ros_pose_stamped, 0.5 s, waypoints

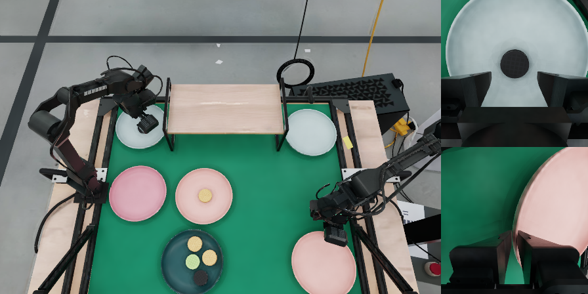R -152 -333 37, -53 15 -84, -80 25 54, 6. L 249 312 60, -2 0 -100, 72 70 -2, 58. Camera -281 8 1018, 41 0 -91, 0 -100 0
right_pose: {position: {x: -0.1518, y: -0.3329, z: 0.0368}, orientation: {x: 0.570, y: -0.771, z: -0.224, w: 0.175}}
right_gripper: {position: 0.0057}
left_pose: {position: {x: 0.2493, y: 0.3124, z: 0.0598}, orientation: {x: -0.390, y: -0.921, z: 0.004, w: 0.012}}
left_gripper: {position: 0.0577}

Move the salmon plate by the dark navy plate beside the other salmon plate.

right_pose: {position: {x: -0.1345, y: -0.3225, z: 0.0547}, orientation: {x: 0.546, y: -0.778, z: -0.252, w: 0.180}}
right_gripper: {position: 0.0000}
left_pose: {position: {x: 0.2495, y: 0.3123, z: 0.0600}, orientation: {x: -0.390, y: -0.921, z: 0.003, w: 0.012}}
left_gripper: {position: 0.0590}
